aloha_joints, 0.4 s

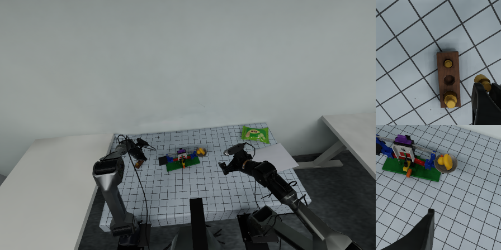R joints 27 51 -45 -1 46 2, 229 -187 325, 62 28 -73, 41 -91 1, 91. L joints 7 115 -72 -10 42 48, 405 319 87, 16 -10 -98, -57 -82 -1, 9. Camera -113 7 984, 66 -1 -75, -5 -100 -3
[0.121, 2.014, -1.256, -0.182, 0.728, 0.836, 0.09, 0.478, 0.896, -0.791, -0.025, 0.800, 0.029, 0.91]

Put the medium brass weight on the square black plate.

[-0.015, 1.924, -1.234, -0.143, 0.801, 0.870, 0.00, 0.478, 0.896, -0.791, -0.025, 0.800, 0.029, 0.91]
